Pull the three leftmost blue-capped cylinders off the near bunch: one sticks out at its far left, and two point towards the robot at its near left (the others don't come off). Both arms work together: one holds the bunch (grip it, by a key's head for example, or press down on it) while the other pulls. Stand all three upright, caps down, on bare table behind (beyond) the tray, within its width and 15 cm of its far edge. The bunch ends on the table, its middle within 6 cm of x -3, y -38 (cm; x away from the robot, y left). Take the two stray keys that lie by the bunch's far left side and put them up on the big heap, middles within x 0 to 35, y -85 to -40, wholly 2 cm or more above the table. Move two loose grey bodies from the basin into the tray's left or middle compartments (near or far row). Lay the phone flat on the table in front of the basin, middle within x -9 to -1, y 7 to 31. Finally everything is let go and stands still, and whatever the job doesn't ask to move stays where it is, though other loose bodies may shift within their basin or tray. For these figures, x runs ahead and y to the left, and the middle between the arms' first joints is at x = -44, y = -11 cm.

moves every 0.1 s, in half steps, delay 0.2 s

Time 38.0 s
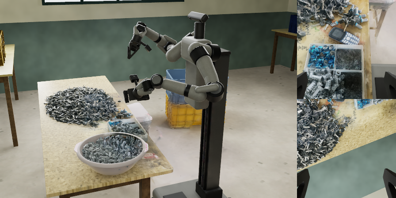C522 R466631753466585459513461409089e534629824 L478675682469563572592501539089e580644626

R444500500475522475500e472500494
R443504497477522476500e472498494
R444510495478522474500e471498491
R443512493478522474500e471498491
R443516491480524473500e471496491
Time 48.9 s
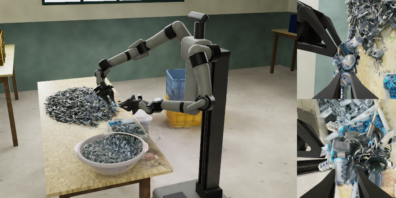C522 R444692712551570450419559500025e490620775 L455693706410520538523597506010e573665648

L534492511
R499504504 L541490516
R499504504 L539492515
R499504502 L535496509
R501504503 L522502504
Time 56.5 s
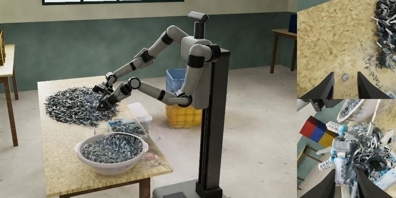C522 R442692715533513406438578489025e497635786 L431681674419552527526491596026e552671675

L573472577522522543500
L571472583522524543500
L541496567516516530500
L509520555511508517500
L489526534505504508500
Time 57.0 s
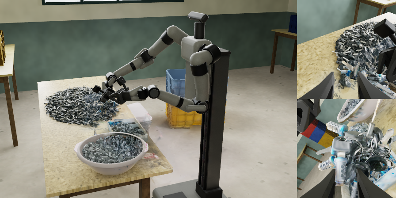C522 R442692715533513406438578489025e497635786 L446672690414517547546488588026e572680679

L480520518e489498500
L485510505e491498495
L493498497
L495492492
L497492492
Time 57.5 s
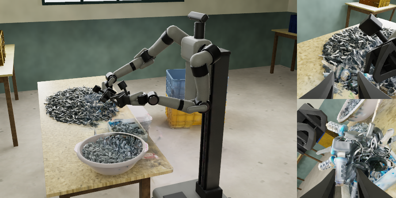C522 R442692715533513406438578489025e497635786 L445678698415511552551487585026e574681682

L497494492
L497494492
L498496495
L497498497
L499498497
hold
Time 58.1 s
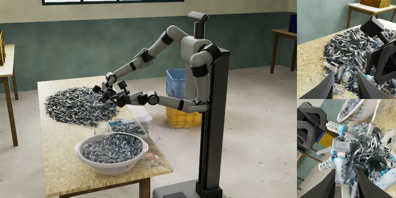C522 R442692715533513406438578489025e497635786 L445677697415510551550487586026e574681682

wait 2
L496506505
L491512512
L485522518
L483522521
L483520515
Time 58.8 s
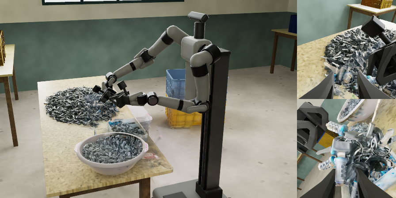C522 R442692714533513406438578489025e497635786 L444678698414510551549487586026e574681682

L485516511
L491508507
L496502505
L499500504498500499473
L499502504498500499473
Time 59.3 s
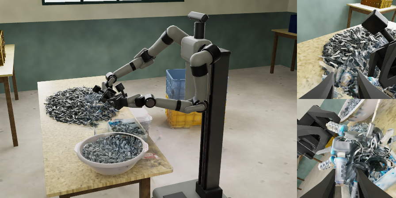C522 R442692714533513406438578489025e497635786 L441682701414510551549487586026e571681683

L499502504498500499487
L499502502498500499490
L499502502500500500490
L499502502500500500490
L508494497
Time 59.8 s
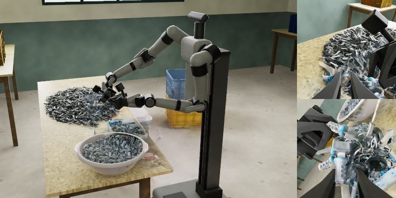C522 R442692715533513406438578489025e497635786 L441682701414510551549487586011e571681683

L515484489
L522474483
L524472481
L524474483
L524482483
L518496492
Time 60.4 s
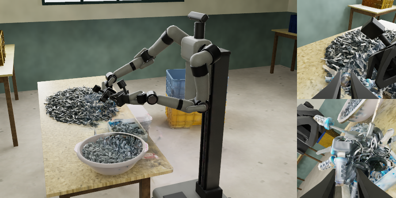C522 R442691715533512406438578488025e497635786 L444676698414509550549489587011e574681682

L510502497
L506504500
L504502501
L504502501
L503502499
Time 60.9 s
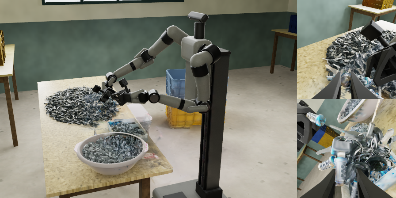C522 R442692715533513406438578489025e497635786 L446674697414510550549488586011e575681682

hold
hold
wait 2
L509490493
L517482485
L505486464494494489490
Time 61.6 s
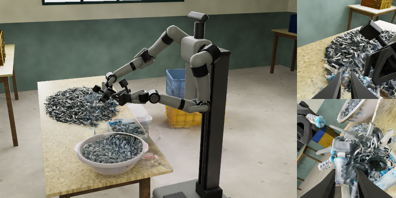C522 R442692715533513406438578489025e497635786 L447674697414510550549488586011e575681681

L492498448488488476490
L467506425481480467490
L449512410475476460490
L440530410472474455490
L438536416472474455490
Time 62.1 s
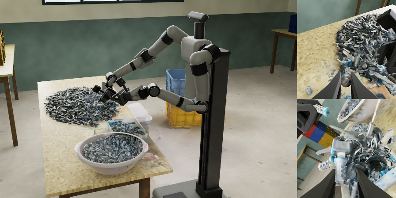C522 R442692715533513406438578489025e497635786 L446676685415532542539485591011e570679676

R502500501498498510490 L437564441475476458490
R502502501498496521490 L434584460478476464490
R503506503496492537490 L440600477481480467490
R503510510497490552490 L446600485482482469490
R503510508495490556490 L454582485486488482490
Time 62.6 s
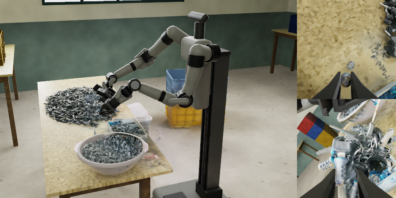C522 R443691713534514407430570485025e498636787 L431695669430569515515494599011e547668672

R503510508495490556490 L464564495491494495490
R503512508495490558490 L478554496494498500490
R502508507495490558490 L491552496
R500506506495492558490 L493540497
R500506506495492558490 L491532495
